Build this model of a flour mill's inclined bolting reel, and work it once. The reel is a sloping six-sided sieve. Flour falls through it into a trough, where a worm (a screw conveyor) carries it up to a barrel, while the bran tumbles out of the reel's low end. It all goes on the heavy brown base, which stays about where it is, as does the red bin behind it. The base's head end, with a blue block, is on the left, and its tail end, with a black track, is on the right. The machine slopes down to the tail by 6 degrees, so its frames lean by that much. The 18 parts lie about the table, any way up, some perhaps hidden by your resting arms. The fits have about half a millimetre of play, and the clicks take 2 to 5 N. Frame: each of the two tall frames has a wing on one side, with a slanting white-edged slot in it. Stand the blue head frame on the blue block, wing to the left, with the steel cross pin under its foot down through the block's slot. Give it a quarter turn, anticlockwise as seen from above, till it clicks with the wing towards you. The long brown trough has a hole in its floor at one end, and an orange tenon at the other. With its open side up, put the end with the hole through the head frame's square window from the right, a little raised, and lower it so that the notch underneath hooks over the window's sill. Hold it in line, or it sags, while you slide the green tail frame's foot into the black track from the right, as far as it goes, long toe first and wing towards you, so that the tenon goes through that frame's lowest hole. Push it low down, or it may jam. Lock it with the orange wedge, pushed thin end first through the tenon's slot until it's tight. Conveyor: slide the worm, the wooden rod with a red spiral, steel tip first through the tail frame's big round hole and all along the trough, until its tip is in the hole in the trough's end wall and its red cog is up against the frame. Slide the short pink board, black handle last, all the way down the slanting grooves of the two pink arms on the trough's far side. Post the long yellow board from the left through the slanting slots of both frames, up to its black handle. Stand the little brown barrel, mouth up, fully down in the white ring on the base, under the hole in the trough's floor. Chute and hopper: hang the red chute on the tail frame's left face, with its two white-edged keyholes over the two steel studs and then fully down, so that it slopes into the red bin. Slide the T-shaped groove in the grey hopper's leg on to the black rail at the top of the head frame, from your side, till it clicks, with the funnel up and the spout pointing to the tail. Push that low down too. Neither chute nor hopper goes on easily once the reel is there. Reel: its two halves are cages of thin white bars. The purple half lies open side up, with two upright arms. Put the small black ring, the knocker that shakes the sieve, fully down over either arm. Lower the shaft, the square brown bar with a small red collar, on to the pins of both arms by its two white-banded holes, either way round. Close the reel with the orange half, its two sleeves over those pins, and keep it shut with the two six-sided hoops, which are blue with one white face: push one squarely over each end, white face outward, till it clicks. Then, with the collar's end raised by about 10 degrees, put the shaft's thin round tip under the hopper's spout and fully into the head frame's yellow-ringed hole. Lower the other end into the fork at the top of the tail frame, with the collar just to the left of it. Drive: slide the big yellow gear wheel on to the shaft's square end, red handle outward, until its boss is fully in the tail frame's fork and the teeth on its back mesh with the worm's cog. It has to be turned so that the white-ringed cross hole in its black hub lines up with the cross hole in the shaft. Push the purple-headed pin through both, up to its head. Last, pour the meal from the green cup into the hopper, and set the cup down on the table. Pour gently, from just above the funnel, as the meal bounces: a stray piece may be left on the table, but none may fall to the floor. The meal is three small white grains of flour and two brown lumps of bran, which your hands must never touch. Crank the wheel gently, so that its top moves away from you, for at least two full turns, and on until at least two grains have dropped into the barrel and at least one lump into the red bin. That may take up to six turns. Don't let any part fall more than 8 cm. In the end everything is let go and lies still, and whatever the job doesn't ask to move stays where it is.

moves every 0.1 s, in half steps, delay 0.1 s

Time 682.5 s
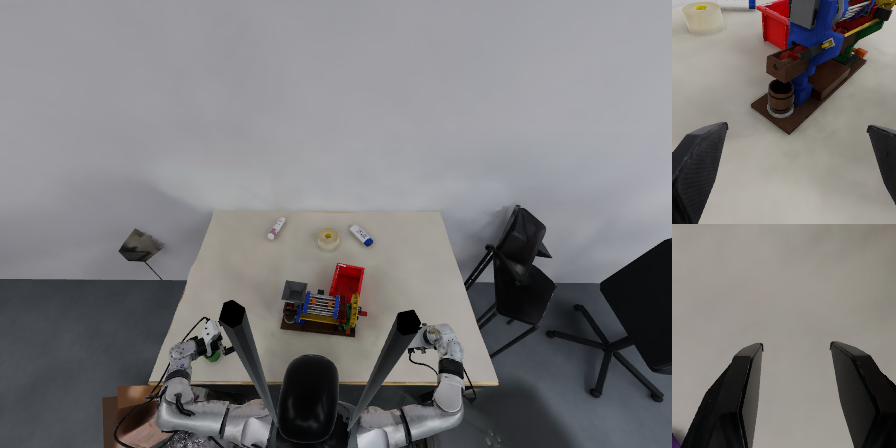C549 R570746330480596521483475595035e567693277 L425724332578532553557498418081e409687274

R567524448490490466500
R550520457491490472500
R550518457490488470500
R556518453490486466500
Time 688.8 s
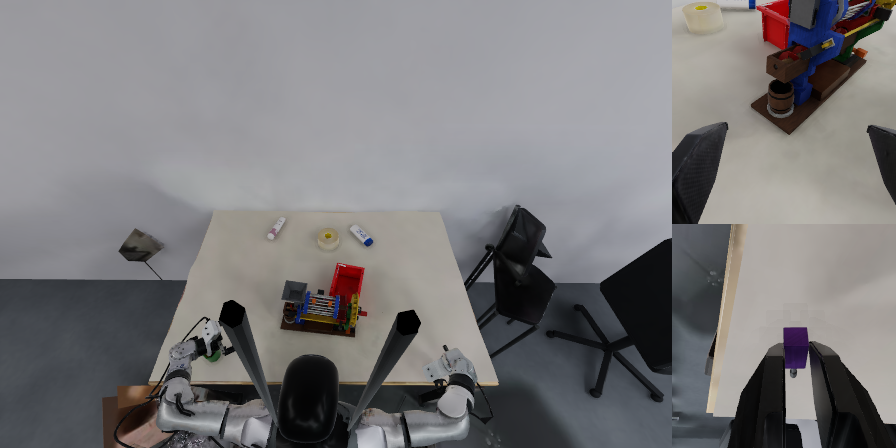C549 R593756315516598515468491594011e568692273 L425724332578532553557498418081e409687274

R442492539507508528490
R438490545509510528490
R436490547509508528490
R436486547510510530490
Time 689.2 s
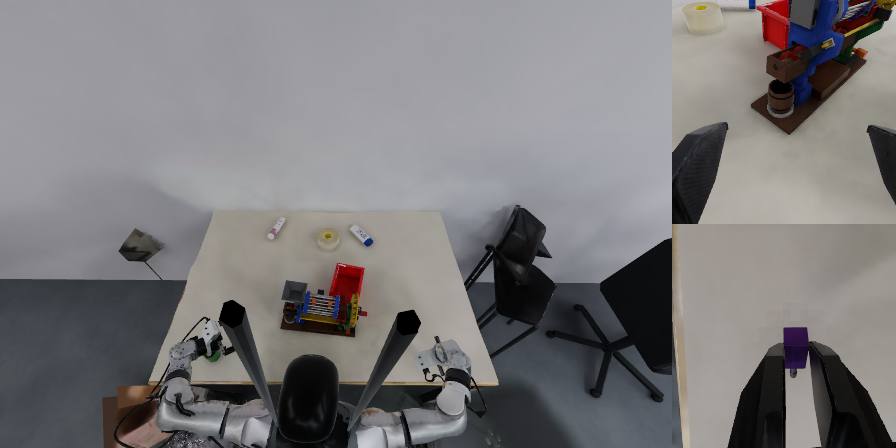C549 R584755322502598518476483596011e567693275 L425724332578532553557498418081e409687274

R430484550508510532490
R434484547508510530490
R432482546508512530490
R428478546506512534490
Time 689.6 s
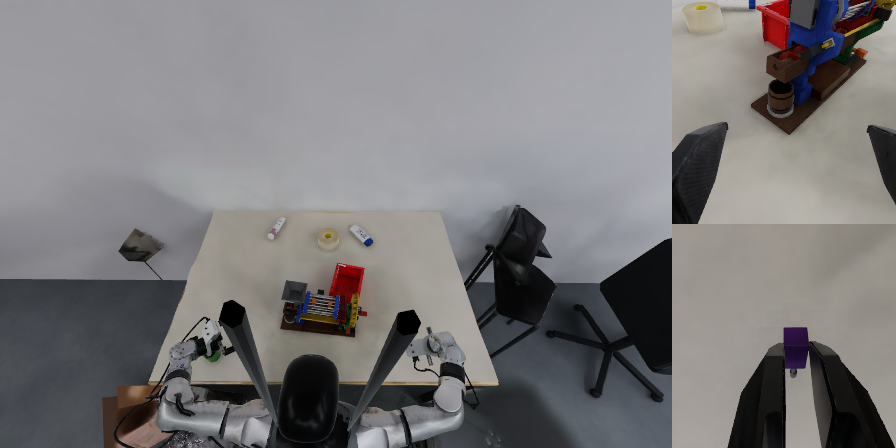C549 R574752329489597522487476596011e567695277 L425724332578532553557498418081e409687274

R436480539506508530490
R434476537504508534490
R432470536504510538490
R444476531506506530490
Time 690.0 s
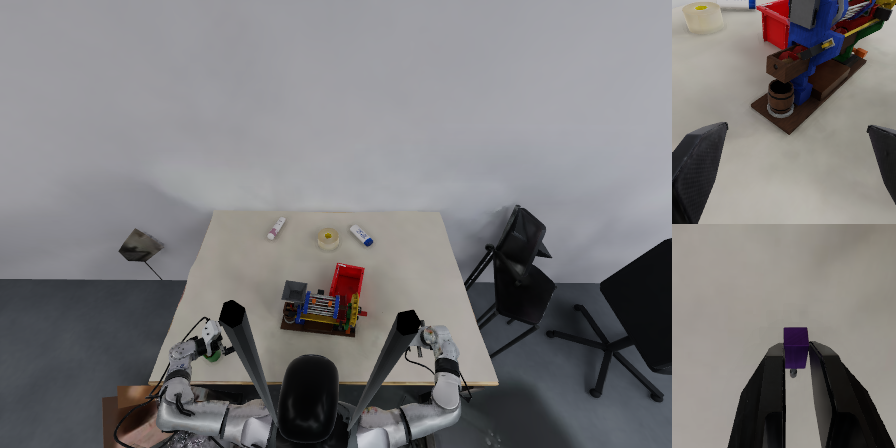C549 R563749335472593525497474596011e566696279 L425724332578532553557498418081e409687274

R447472527504506530490
R439466527504506536490
R430456532504508546490
R433454529504510548490
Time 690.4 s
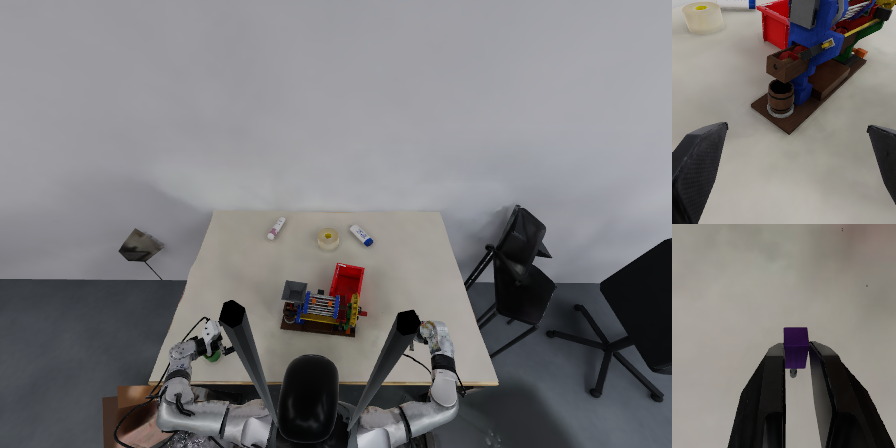C549 R555745338456586527508473596011e566697281 L425724332578532553557498418081e409687274

R437450527504510548490
R445448525506510548490
R447448523506508548490
R449448521504508548490
